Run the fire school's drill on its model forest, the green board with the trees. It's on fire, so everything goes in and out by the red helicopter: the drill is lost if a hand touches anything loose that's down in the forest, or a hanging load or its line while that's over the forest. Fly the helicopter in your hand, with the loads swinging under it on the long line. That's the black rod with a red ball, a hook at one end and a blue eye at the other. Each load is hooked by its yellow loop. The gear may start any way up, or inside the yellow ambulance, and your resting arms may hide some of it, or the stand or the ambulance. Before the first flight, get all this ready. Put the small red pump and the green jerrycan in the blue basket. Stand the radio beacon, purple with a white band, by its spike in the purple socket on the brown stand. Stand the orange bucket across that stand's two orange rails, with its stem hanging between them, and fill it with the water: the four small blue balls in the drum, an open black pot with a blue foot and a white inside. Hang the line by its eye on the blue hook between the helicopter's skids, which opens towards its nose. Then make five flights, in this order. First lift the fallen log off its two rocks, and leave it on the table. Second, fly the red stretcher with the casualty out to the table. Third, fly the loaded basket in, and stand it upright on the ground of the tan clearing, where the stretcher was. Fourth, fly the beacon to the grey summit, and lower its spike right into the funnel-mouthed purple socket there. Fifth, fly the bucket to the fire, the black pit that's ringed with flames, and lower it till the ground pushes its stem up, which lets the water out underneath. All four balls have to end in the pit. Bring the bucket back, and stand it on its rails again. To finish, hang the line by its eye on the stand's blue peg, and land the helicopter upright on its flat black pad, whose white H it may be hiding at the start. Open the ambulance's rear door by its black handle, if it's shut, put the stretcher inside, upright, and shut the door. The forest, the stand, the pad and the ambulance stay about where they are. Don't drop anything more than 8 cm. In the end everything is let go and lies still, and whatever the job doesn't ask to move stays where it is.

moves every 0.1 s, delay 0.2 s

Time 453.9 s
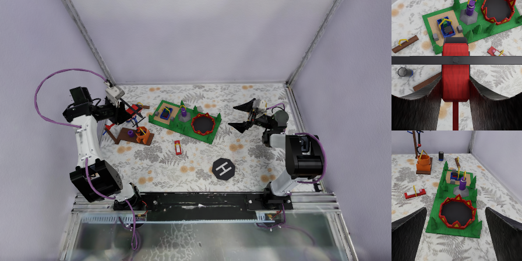C560 R542690379406490531533487594088 L428681375559552561572498431034

L495508508500495503490
L494507507500495503490
L494505507500496503490
L493503506500496504490
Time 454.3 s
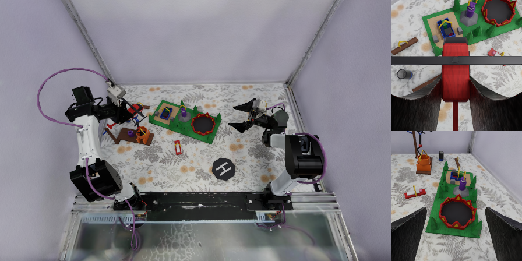C560 R542690379406490531533487594088 L429683377560552561573497431034

L493503506500496504490
L493503505500496504490
L492503505500496504490
L492503505501496504490
